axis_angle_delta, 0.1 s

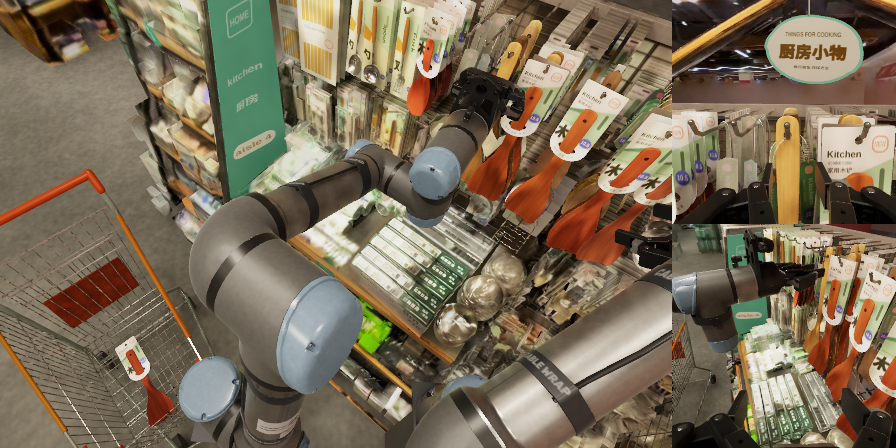R 219 -415 1416, 69 49 -53, 57 -82 -1, 88. L 553 -278 1414, 86 -51 1, -51 -86 1, 43. Camera -125 8 1884, 55 3 -84, 7 -100 1

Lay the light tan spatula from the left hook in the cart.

right position: 0.0 0.0 0.0
left position: 3.3 -1.4 -0.2; rotation: -0.02 -0.06 -1.00 3.7; gripper: 4.4
